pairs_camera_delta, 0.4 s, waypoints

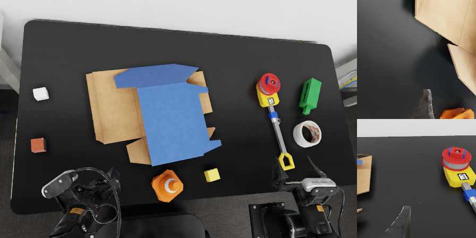R 326 123 763, -14 -83 55, 96 3 29, 100. L -186 151 664, 11 -37 92, 80 -52 -31, 65. Camera 850, 25 -24 -94

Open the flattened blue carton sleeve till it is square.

L: position x=+36 y=-14 z=+39 rotation rx=-17.4 ry=+13.5 rz=-22.4 grip=-8
